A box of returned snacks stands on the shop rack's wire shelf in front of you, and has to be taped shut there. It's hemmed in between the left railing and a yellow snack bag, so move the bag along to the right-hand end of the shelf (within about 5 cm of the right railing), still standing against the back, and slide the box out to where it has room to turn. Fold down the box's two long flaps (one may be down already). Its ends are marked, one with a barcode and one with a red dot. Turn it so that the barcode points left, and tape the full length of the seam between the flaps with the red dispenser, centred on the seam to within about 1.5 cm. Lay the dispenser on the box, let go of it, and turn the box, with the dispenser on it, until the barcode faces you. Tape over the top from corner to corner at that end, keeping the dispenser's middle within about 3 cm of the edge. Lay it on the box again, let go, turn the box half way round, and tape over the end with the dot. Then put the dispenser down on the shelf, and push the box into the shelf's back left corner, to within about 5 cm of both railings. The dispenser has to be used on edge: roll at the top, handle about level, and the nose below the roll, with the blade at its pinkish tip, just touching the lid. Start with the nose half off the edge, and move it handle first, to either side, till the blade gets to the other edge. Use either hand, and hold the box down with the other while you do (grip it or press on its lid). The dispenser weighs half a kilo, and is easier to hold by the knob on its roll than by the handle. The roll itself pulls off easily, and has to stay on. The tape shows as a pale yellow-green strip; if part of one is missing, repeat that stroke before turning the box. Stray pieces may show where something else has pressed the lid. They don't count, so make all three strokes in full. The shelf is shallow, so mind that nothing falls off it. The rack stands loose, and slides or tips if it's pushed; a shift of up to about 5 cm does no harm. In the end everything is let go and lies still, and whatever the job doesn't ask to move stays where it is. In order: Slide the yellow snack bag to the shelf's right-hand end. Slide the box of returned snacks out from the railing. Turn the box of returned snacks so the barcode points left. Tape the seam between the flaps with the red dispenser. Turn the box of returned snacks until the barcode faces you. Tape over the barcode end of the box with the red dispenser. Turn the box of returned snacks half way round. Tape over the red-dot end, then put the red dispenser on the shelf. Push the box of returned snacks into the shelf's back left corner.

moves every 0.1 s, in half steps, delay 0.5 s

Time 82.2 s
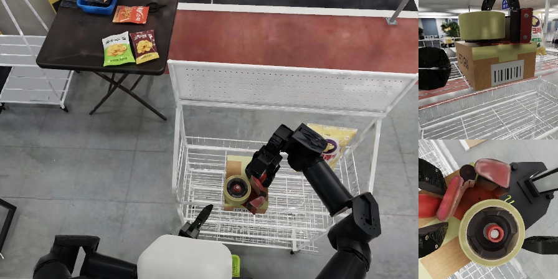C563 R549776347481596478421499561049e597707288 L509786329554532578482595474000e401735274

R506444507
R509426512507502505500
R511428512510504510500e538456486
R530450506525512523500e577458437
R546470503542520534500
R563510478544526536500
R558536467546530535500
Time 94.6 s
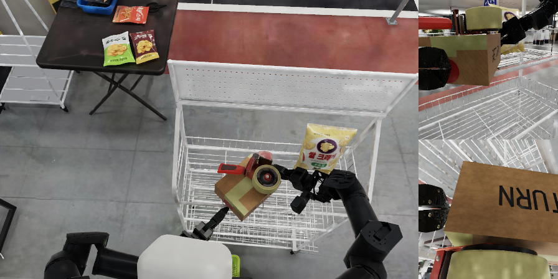C563 R569796368434549557462413531000e608713271 L522791331562531572480595476000e408738275

R513498463501512504500 L469502539500486500500
R526492458505522505500 L461502549500482500500
R535500442503524503500 L453500559500478500500
R489502439503520503500 L480500549500486500500
R457502440503522503500 L500502541500492500500
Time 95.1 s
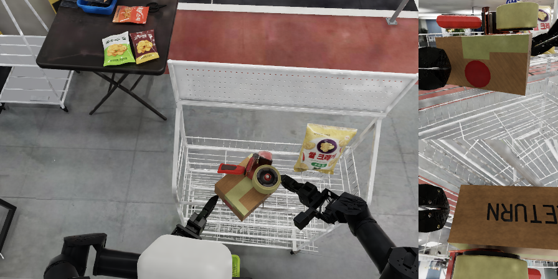C563 R576795358441546566468411533000e619707253 L513791341551531581484595474000e408739274

R444502447501516506500 L507500531
R442502449501514506500 L510500529
R447500452503518505500 L513502530
R445504452501514506500 L514498528
R443502453501514506500 L512500528
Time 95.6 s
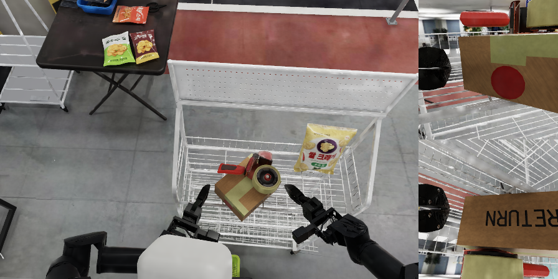C563 R579793348456541580478409534000e624701243 L507792353540531586487595472000e410740274

R443498453503518503500 L514502530
R443504453501516506500 L512500528
R447502472501512506500 L519500512
R453502490500510502500 L528500496
R475500507 L524502466
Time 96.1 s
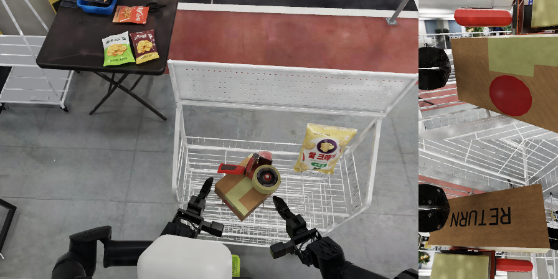C563 R568793338468536587485407533000e624703240 L510791359540531586487595472000e415740277

R502500520500498502500e499504496 L511504445
R518496535502490502500e506488499 L518508423498508498500
R523494540502486500500 L529508414496516499500
R520494547502484500500 L530508418496522499500
R515494550502484500500 L528506429498524498500e470498486
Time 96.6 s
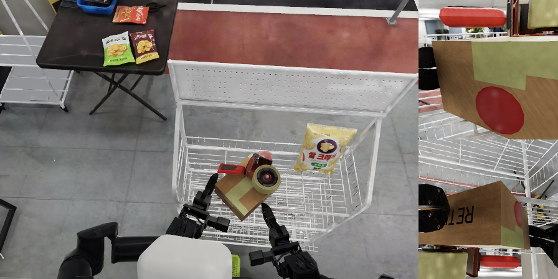C563 R557794332476535591491406534000e621710239 L514791362538530587487595473000e418741278

R510494539502488500500 L520504451498518500500e477498488
R509494535500486500500 L516504458498514500500
R507496533498482498500 L516504460498514498500
R507494533500484498500 L516504460498514498500
R504494520502492500500 L513502473498510500500
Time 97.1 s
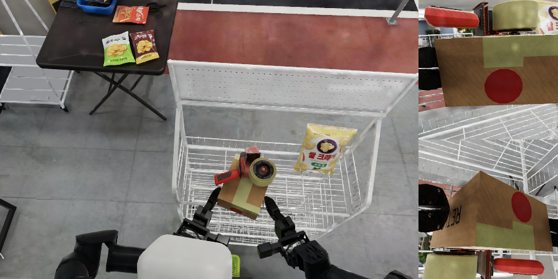C563 R562794342466535587488406533000e622708240 L518791345549530582484595475000e415741275

R505496505 L500500490
R505498497502504502500 L492500502500500498500
R509498494 L487500505
R508502490500504502500 L485502507
R510500490500506500500 L483502508498498500500
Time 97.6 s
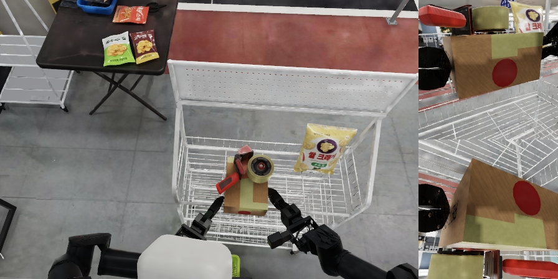C563 R564794349457536582483407532000e622706243 L520792337556531577481595475000e410740274

R508502490500506500500 L485500507
R502500491 L491500506500498500500
R501502494 L495500503
hold
hold
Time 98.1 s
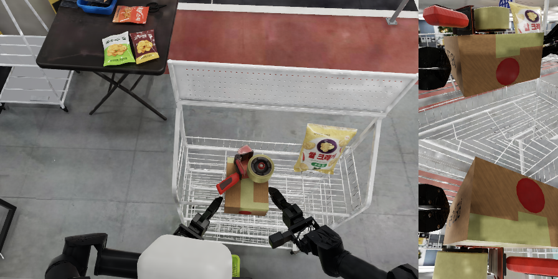C563 R566793348460535585485406531000e622706242 L518792338556531577482595475000e408739274

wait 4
R517470503497516507540 L493492504489492486500
R533440503493534514540 L485482505477486470500
R522410499489544525540 L479474508471484461500
R505400493483548536525 L475474509470482457500
R479414486481544545514 L473472510470480455500
R462428484482542549506 L473474508468480456500
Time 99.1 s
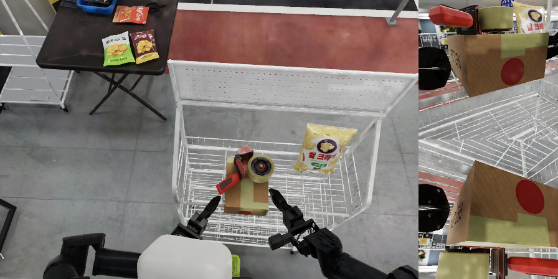C563 R569792347465535587489406534006e623703241 L516791339555531577486595472000e406739272

R456444487484540550500 L473472510469480458500
R454448493486540552500 L473472510470480457500
R453458502487540554500 L475472507470480455500
R450458513489540553500 L473476506468482456500
R452460523487542554500 L473472508470482457500
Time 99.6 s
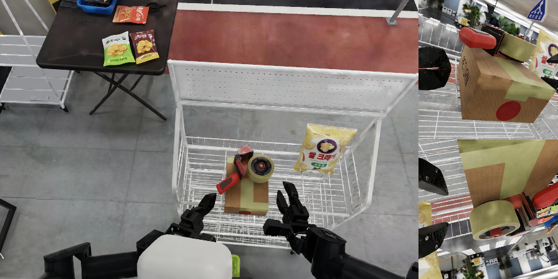C563 R572774343492545589537419544049e626693240 L511785340555531578528581448000e399740262

R450460527486544552500 L471472508470480457500e495508450
R456462532484546548500e469578539 L473472506470480455500e499510447
R454468532477546548500e457586550 L475474505470480455500
R460474533472550541500 L477476507475484460500
R462476533469552535500 L480478504478486466500
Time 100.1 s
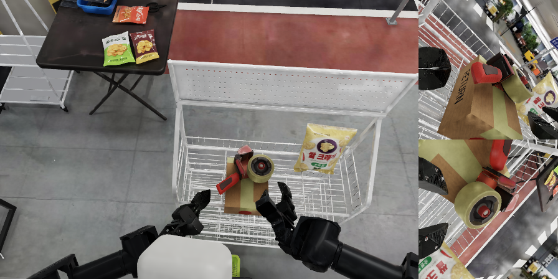C563 R560766342501557582585456530049e624698245 L505778342554531578563546438000e395741251

R465482528467554527500 L488488502488492480500
R472488522465556520500 L498492500497498495500
R483492516465560509500
R490496510464570506500e447320634
R484500514474578501500e416356626
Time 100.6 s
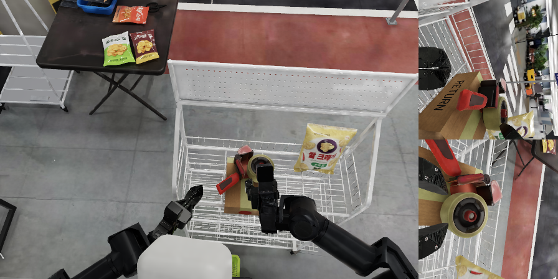C563 R548760347508578563600496492049e614710261 L499772343553531579582503443000e395742241

R480502521483580495500e394398608
R465514518495560497500e399454581
R453518518506538501500
R471516506503520503500
R490506502
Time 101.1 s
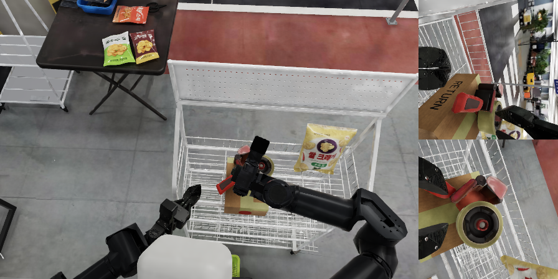C563 R539760348519593530583501445049e603694286 L498772343553531579583500444000e395742240

R501498506
R501498504
R499498504
R499498504
hold
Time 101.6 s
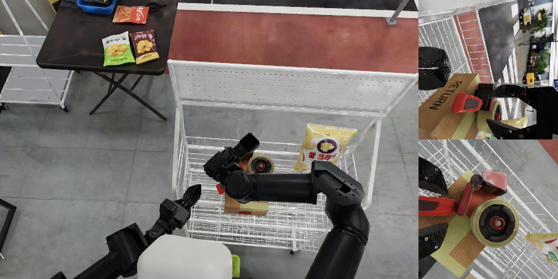C563 R531763350527594520562499421049e586685301 L499771343553531579583500444000e395742240

hold
hold
R500522502
R503542505
R506534501
R509528502e491486506
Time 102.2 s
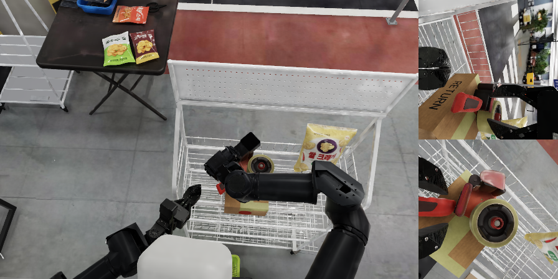C563 R532763351527594521561500421049e586686301 L499771343553531579583500444000e395742240

R508528509e491482506
R512524510
R507514505
R504514501
R504516501
R507518503
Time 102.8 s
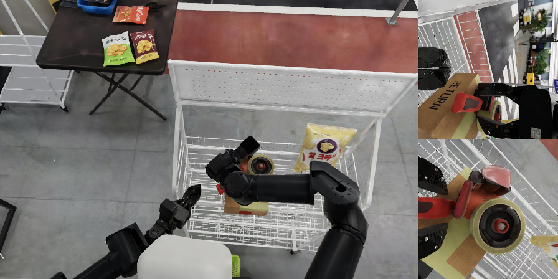C563 R532771352526594521561500421049e585687301 L499771343553531579583500444000e395742240

R507516503
R507514503e497498503
R505516503e495498503
R505508503
R502504502
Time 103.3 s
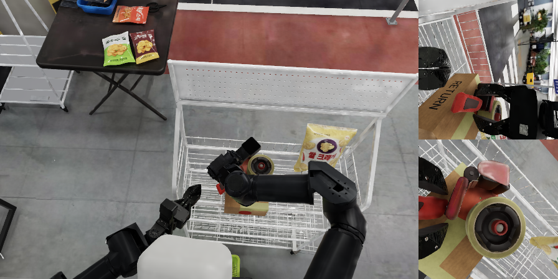C563 R534775353527594521561500421049e585687301 L499771343553531579583500444000e395742240

hold
hold
hold
hold
hold
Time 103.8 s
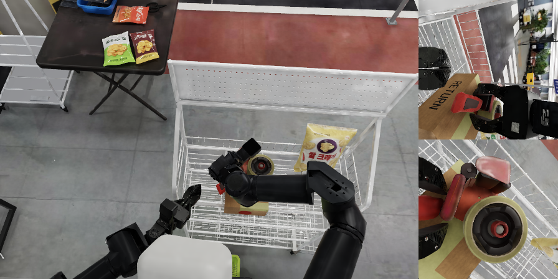C563 R535778354527594521561500421049e585688301 L499771343553531579583500444000e395742240

hold
hold
R500500500502500500460
R500500500502500500460
R500500498500500500460
R504500499500500498471
R502500500500500498471
R502500500500500500471
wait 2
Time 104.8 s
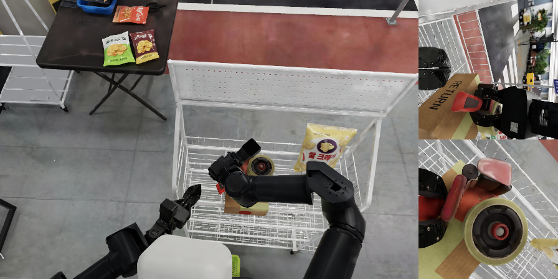C563 R534778354527594521561501421030e584688301 L499771343553531579583500444000e395742240

R502476500
R502454500
R495438505
R488430513
R492454510
R492478512
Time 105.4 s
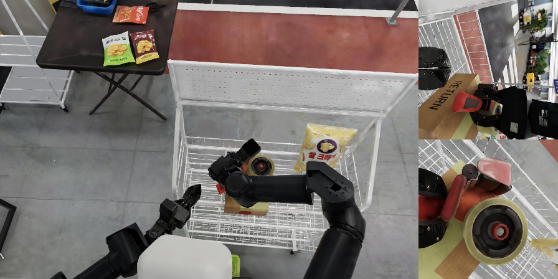C563 R535777353527594520561499421030e585686301 L499771343553531579583500444000e395742240

R493492508
R493492508
R493492508
R495492507
R495494507
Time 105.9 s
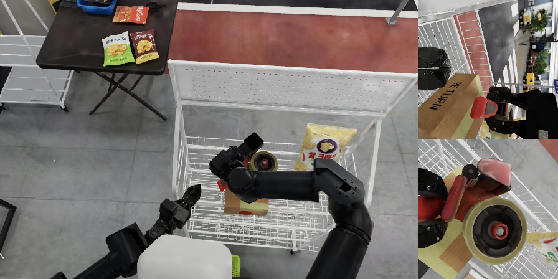C563 R535767352528594520561499421030e587682301 L499771343553531579583500444000e395742240

R495496505
R497496503
hold
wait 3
R513492501500482498490
R525484501501462496490
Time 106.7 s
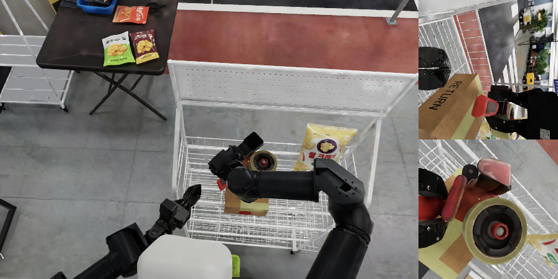C563 R535767353527594521561500421030e587681300 L499771343553531579583500444000e395742240

R537482492502450489490
R534488478503444487490
R533496464503442483490
R535500454502444479490
R530506447501444477490
R530510447503444477490
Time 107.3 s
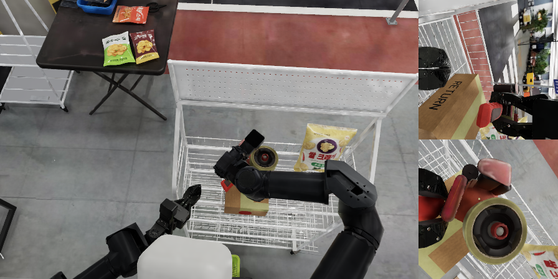C563 R538764353524593528578498438030e594678296 L499771343553531579583500444000e395742240

R529512445505446474490e527478466
R531512442504448472490e524480470
R527512445508448470490 L518496527494500499500
R526512449510450469490 L536492552485498499500
R523510452511452467490 L542480575485510507500
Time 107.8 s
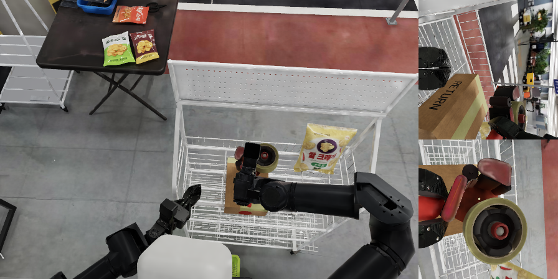C563 R546763343521587545598483486030e606672286 L499771343553531579583500444000e395743241

R520506461514452468490 L546480580485526515500
R513500467518454468490 L535472576484534520500
R510496471522456467490 L530470563483540524500
R500490480524456468490 L530472547483542524500
R497486484526458470490 L534476534480540523500e548422629
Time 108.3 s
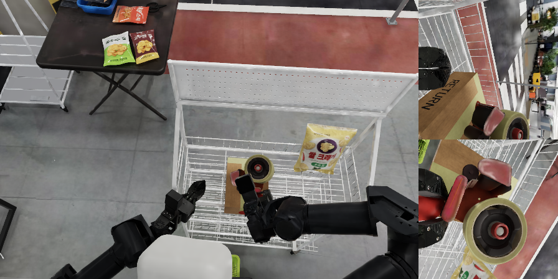C563 R552765332518576563585456528030e611670279 L506772350556540573580496441000e401743252

R489476494533462471490 L555490519481538525500e568420617
R485474497535464472490 L572502511483538528500
R475472505537464474490e499542506 L578518500492534528500
R471470510541468473490e520576477 L570530504501526526500
R459474519544472478490 L547542498504516518500
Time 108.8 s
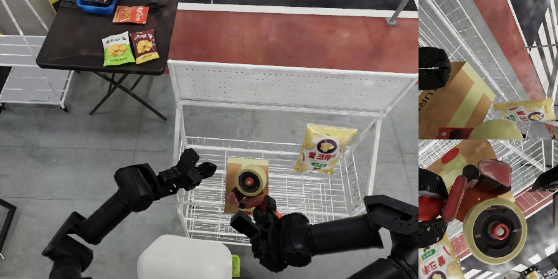C563 R553762328506554584552426544030e613673277 L515768361567563539554496416000e412732284

R452480524547472480490 L525544501502510510500
R448508523541476483490 L503540503
R447534519532480485490 L498528502
R468548511518488490490 L496520501
R489548506509496496490e490554490 L498522498
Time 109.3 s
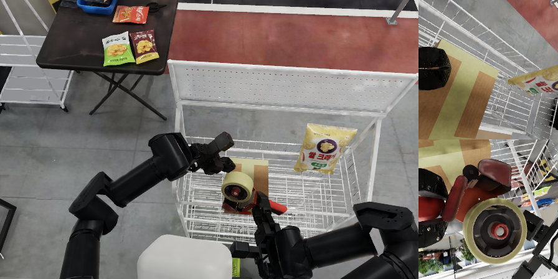C563 R544753331485519597520404522030e612684278 L534772361559578518530500405000e429717303

R500530502e501536484 L496516499
R506510499 L493516497
L493516497
L493516497
L493516495
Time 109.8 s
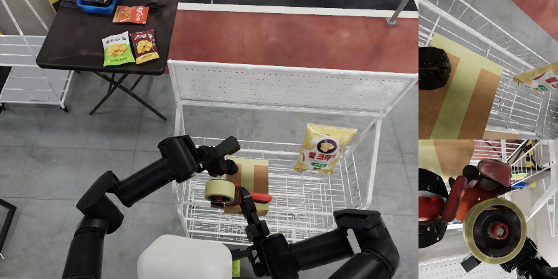C563 R533759336470497595508400500030e608700280 L535778362559579518528500404000e433716303

L493516495
L493516495
L493516495
L493516495
L493516495
R500506500 L493516495
R500510500 L493516495
R500514500 L493516495
